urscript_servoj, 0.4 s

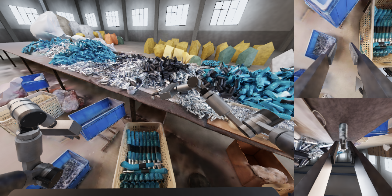R joints -22 79 47 -59 -106 -57 -30, 774 -64 46, 47 73 -49, -84 54 0, 20. L joints -121 -83 108 -135 -19 145 -32, 474 394 -54, 28 0 -96, 0 -100 0, 28. Torso joints 156. Base. Camera 137 0 441, 83 -1 -56, -1 -100 1
servoj([-0.3856, 1.3862, 0.8227, -1.0370, -1.8427, -0.9877, -0.5189]) # right
rq_move(200) # right
servoj([-2.1165, -1.4562, 1.8917, -2.3519, -0.3350, 2.5376, -0.5606]) # left
rq_move(179) # left
set_torso([0.156])
set_base([0.000, 0.000, 0.0000])

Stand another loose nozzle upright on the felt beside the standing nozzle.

servoj([-0.3830, 1.3821, 0.8195, -1.0444, -1.8427, -0.9940, -0.5113]) # right
rq_move(206) # right
rq_move(178) # left
set_base([0.000, 0.000, -0.0003])
